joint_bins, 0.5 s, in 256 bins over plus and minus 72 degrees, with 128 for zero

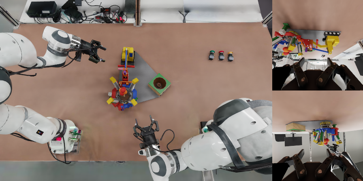R joints 100 27 14 -129 -82 87 -23, 61 -18 180, 96 25 -13, -25 97 2, 84. L joints -28 -1 11 -136 -71 128 -56, 465 228 253, 0 -78 -63, 100 1 -1, 85. Camera -83 20 1058, 34 0 -94, 0 -100 0

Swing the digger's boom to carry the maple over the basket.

done
